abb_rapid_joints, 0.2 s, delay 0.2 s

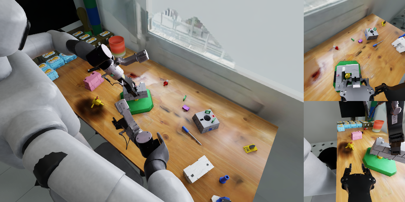R joints 52 73 -101 -121 43 -10 15, 247 -46 82, 16 89 -42, 98 -18 0, 42. L joints -67 30 78 -116 -130 40 75, 385 -21 142, 41 -29 -86, -58 -82 0, 32. Camera 49 -447 735, 45 43 -78, 69 -73 0
T_ROB_R: MoveAbsJ [51.7,73.4,-101.3,-121.4,43.1,-9.6,15.4], vmax, fine, tool0;
T_ROB_R: g_MoveTo 41.8;
T_ROB_L: MoveAbsJ [-67.3,30.4,77.9,-116.1,-130.0,40.5,74.6], vmax, fine, tool0;
T_ROB_L: g_MoveTo 31.6;

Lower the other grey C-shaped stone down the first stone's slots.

T_ROB_R: g_MoveTo 42.3;
T_ROB_L: MoveAbsJ [-70.4,31.2,83.7,-115.3,-127.4,37.2,69.8], vmax, fine, tool0;
T_ROB_L: g_MoveTo 0.0;
